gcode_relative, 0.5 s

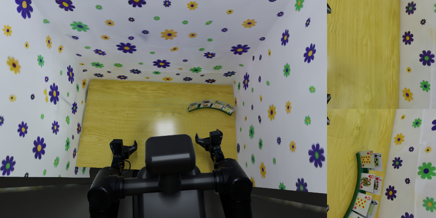R 258 -232 169, 82 10 -57, 13 -99 1, 107. L 244 223 149, 79 -11 -60, -12 -99 2, 107. Camera 20 12 1395, 30 -1 -95, -7 -100 -1

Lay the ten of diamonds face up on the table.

T1 G91 G1 X57.1 Y8.6 Z-63.3 A1.6 B-9.1 C5.3 S70.3
